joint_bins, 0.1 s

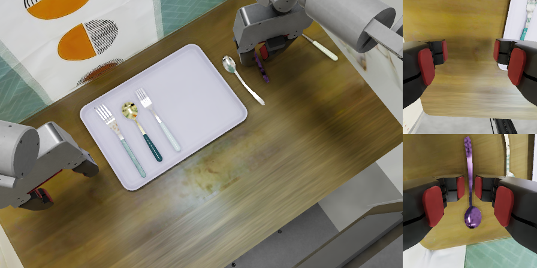R joints 16 114 63 42 -146 -66 18, 529 -272 13, 8 -1 -100, 29 96 1, 33. L joints -47 82 -142 75 38 81 -49, 493 318 108, 0 0 -100, 0 -100 0, 106. Camera 222 128 1032, 20 -14 -97, -56 -83 0

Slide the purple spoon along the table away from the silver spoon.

128 128 128 126 127 127 128 84 128 128 128 128 128 128 128 255
